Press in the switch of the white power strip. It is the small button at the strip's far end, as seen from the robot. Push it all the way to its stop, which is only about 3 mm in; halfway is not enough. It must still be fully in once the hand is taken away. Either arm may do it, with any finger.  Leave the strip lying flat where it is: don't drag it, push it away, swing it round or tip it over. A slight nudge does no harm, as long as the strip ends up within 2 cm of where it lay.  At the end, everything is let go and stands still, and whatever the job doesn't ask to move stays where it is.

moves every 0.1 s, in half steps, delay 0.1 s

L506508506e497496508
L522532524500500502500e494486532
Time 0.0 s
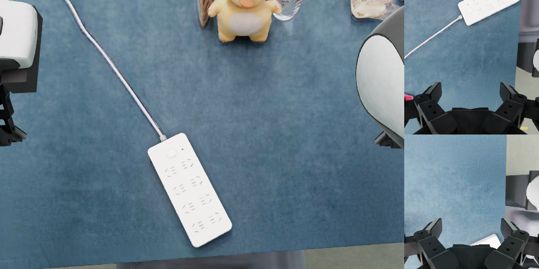C570 R563639308499600495502495400085e569551193 L439634307502600502505502400085e443551191

L547566544500498504500e491472568
L572600555498498506500e491462602
L590622555e497464622
L603634542e506472633
L613644522e516484636
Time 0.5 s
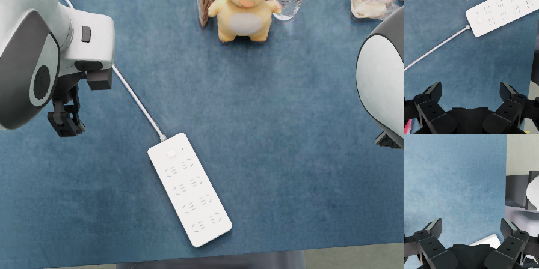C570 R563639308499600495502495400085e569551193 L455657318499600501505501400085e443546209

L616642499e526496632
L610632482e535508621
L590610471500500498500e537514601
L566582471e531516574
L538548481498500498500e519512544
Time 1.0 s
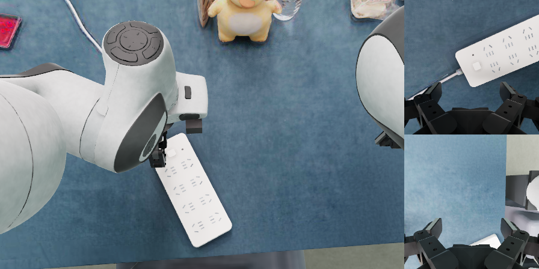C570 R563639308499600495502495400085e569551193 L484692313500600500505500400085e450546239

L514516495e507504515
hold
hold
hold
hold
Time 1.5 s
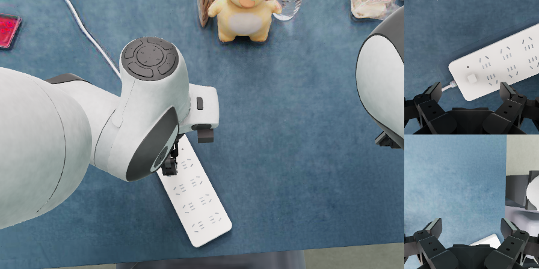C570 R563639308499600495502495400085e569551193 L486694313500600500505500400085e452547243

hold
L498506498500500500460
L498512498500500500460
L498512498500500500460
L500512502502500500460
L498512502502500500460
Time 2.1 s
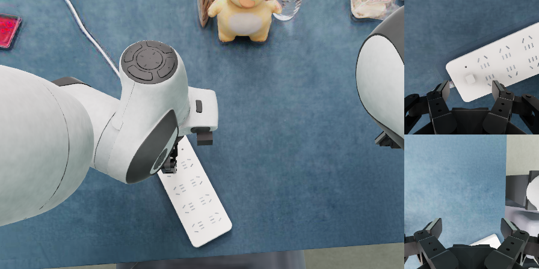C570 R563639308499600495502495400085e569551193 L485696312500600499505499400058e452547245

L498510500502500500460
L498512500500500500460
L500512502500500500465
L500512502500500500474
L502514504502500500483
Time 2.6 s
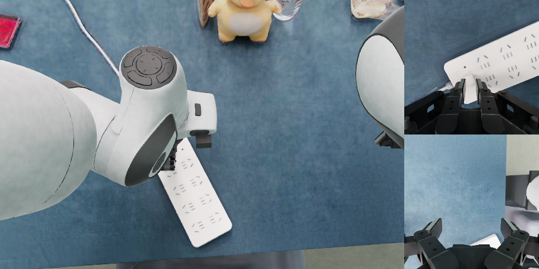C570 R563639308499600495502495400085e569551193 L485698312500600499505499400012e453548247

L500514502502500500493
L500512502
L500510500
L502508502
L502510502
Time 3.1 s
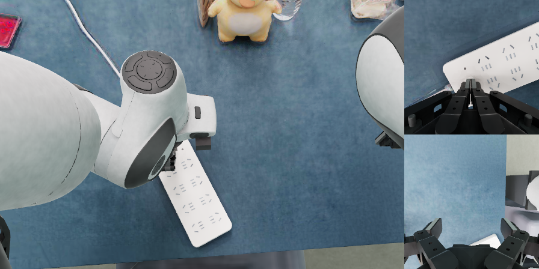C570 R563639308499600495502495400085e569551193 L485701312500600500505500400001e453549249

L502510502
L500508502
L500508502
L500510502
L502510502
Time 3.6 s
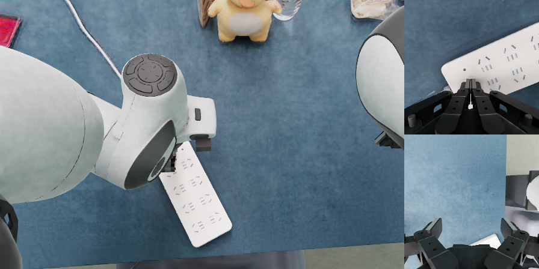C570 R563639308499600495502495400085e569551193 L485702312500600500505500400001e454549251

L500500500
hold
hold
hold
L500458500500500500540
L500416500500500500540
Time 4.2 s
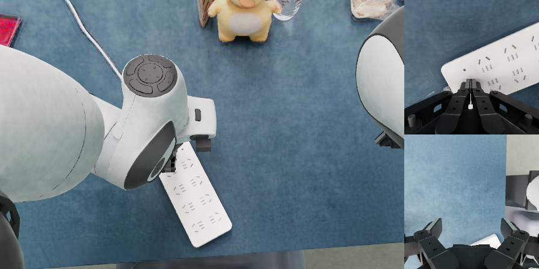C570 R563639308499600495502495400085e569551193 L485701312500600500505500400005e452548246

L500382498500500500540
L498384494498500500540
L500440496498500500540
L502484498498500500540
L502514500498500500540
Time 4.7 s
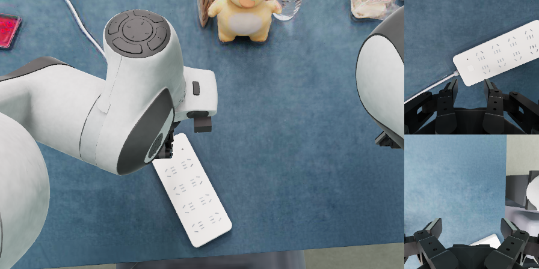C570 R563639308499600495502495400085e569551193 L485679312500600500505500400044e447544227

L502506502500500500537
L502496504502500500528
L500498500500500500519
L500502498500500500511
hold
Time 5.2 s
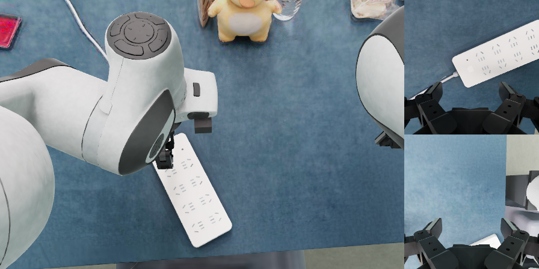C570 R563639308499600495502495400085e569551193 L485680312501600500505500400084e447544228

hold
hold
hold
hold
hold
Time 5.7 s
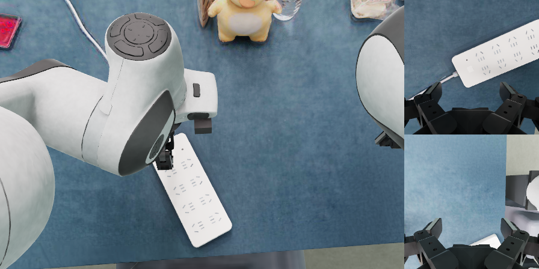C570 R563639308499600495502495400085e569551193 L485680312501600500505500400084e447544228

hold
hold
hold
hold
hold
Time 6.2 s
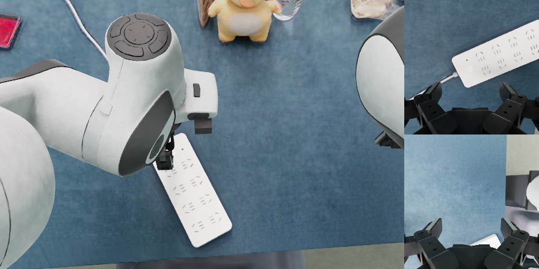C570 R563639308499600495502495400085e569551193 L485680312501600500505500400084e447544228

hold
hold
hold
hold
hold
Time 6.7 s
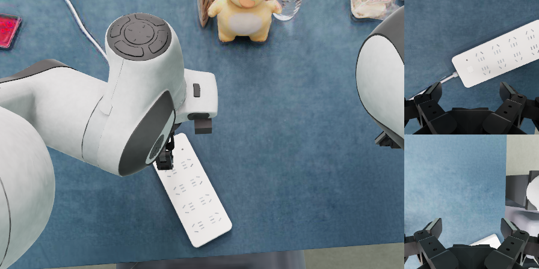C570 R563639308499600495502495400085e569551193 L485680312501600500505500400084e447544228

done
